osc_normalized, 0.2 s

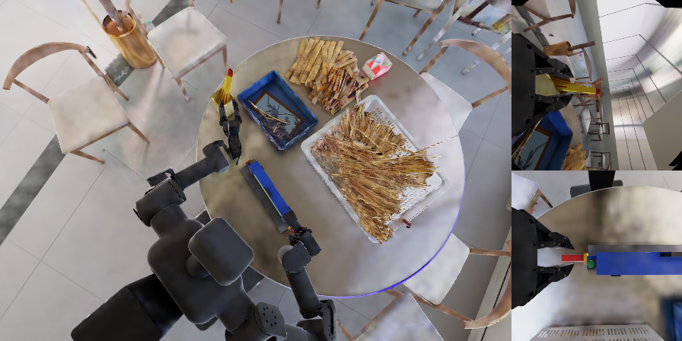R 316 -149 116, 1 10 -99, 100 -10 0, 37. L 445 519 186, 50 86 -7, 85 -50 -13, 42. Camera 182 -24 1450, 13 16 -98, 78 -62 0

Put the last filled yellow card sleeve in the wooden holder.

[0.000, 0.000, 0.000, 0.000, 0.000, 0.000, 0.29, -0.007, -0.016, 0.012, 0.000, 0.000, 0.000, 0.22]
